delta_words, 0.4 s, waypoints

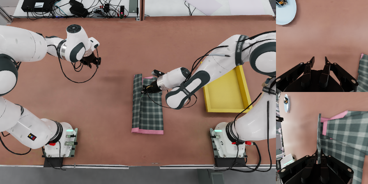R 30 966 367, -60 80 3, 80 60 -1, 12. L -311 922 543, 0 100 0, 100 0 1, 44. Camera 1038, -1 93 36, 100 1 0

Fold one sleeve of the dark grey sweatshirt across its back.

R right 4 down 10 near 13 tipnear 1 ccw 1 tipleft 11 open 20 L right 0 tipaway 0 close 1
